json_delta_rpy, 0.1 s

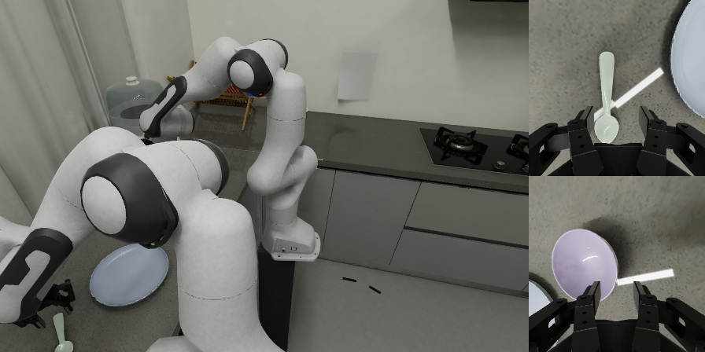R 492 -349 123, 12 32 -94, -28 -90 -34, 38. L 499 198 87, 1 -4 -100, -64 -77 3, 51. Camera -114 472 816, 18 -79 -58, -97 -22 0

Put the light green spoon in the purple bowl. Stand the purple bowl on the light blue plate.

{"left": {"position": {"x": -0.1, "y": 0.4, "z": 0.0}, "grip": 0.61}}
